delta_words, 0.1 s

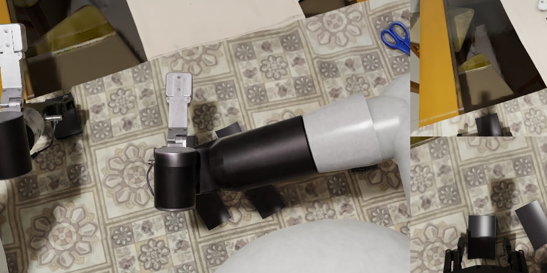R -41 1031 300, 1 91 42, 100 0 -1, 59. L -285 981 375, -6 82 57, 100 0 9, 69. Camera 1080, 0 95 30, 100 0 0

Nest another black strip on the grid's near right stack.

R left 1 down 1 away 1 tipaway 0 open 1 L right 0 tipaway 0 close 1
